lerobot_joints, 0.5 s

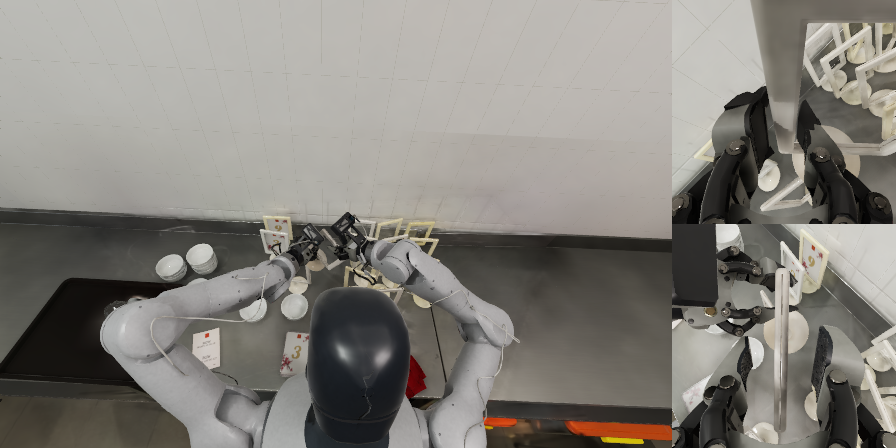R joints 10 -55 29 -105 -1 17 58, 476 30 440, 53 71 -45, 80 -60 0, 50. L joints 107 57 -116 -121 -22 20 10, 529 96 384, 85 -46 -28, -53 -71 -45, 18. Camera -60 35 1157, 65 -1 -76, 3 -100 3
{"right_j1.pos": 10.0, "right_j2.pos": -54.9, "right_j3.pos": 29.2, "right_j4.pos": -104.7, "right_j5.pos": -0.7, "right_j6.pos": 16.9, "right_j7.pos": 58.4, "right_grip.pos": 42, "left_j1.pos": 106.8, "left_j2.pos": 57.0, "left_j3.pos": -115.9, "left_j4.pos": -120.9, "left_j5.pos": -22.3, "left_j6.pos": 20.4, "left_j7.pos": 10.5, "left_grip.pos": 15}

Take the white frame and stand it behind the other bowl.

{"right_j1.pos": 10.4, "right_j2.pos": -53.7, "right_j3.pos": 29.8, "right_j4.pos": -105.7, "right_j5.pos": 0.1, "right_j6.pos": 16.9, "right_j7.pos": 59.6, "right_grip.pos": 43, "left_j1.pos": 106.8, "left_j2.pos": 57.1, "left_j3.pos": -116.0, "left_j4.pos": -120.5, "left_j5.pos": -22.4, "left_j6.pos": 20.4, "left_j7.pos": 10.4, "left_grip.pos": 0}
